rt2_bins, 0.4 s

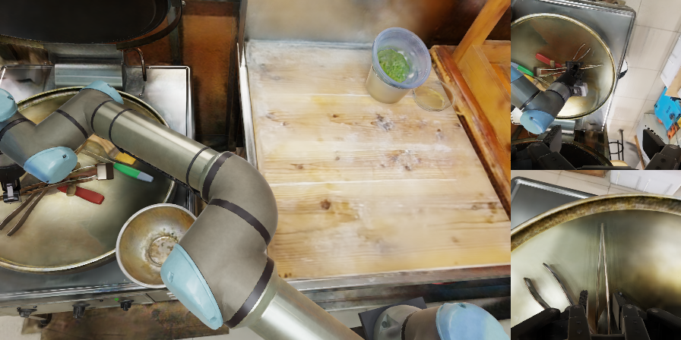R 523 407 36, -5 32 -95, 99 14 0, 30. L 376 476 493, 50 1 -87, -1 100 0, 87. Camera 79 1 830, 45 -21 -87, -23 -97 12

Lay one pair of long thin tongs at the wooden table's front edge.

0 128 128 128 128 128 128 254 128 128 128 128 128 128 0
